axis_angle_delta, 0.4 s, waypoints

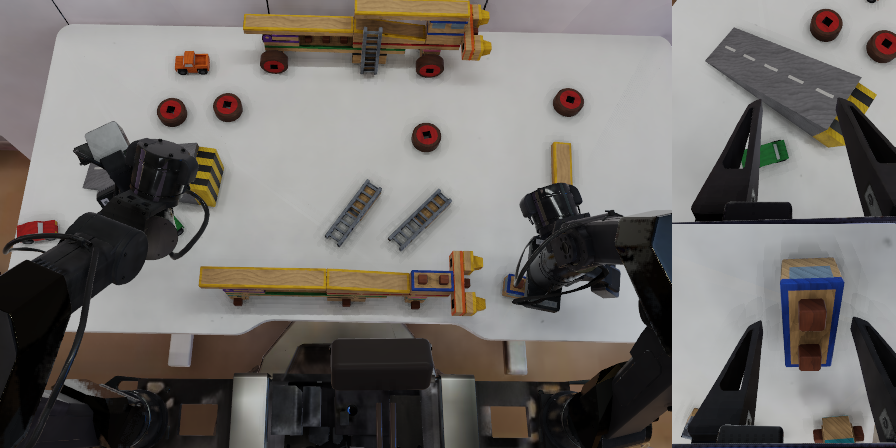R 207 -279 38, 0 0 -100, -98 19 0, 56. L 328 304 203, 68 34 -65, 48 -88 5, 47. Camera -1 33 954, 32 0 -95, 0 -100 0

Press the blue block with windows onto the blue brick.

right position: -0.1 0.0 -1.6; rotation: -0.32 0.94 0.08 0.6; gripper: 5.5
left position: 0.0 0.0 0.0; gripper: 4.7
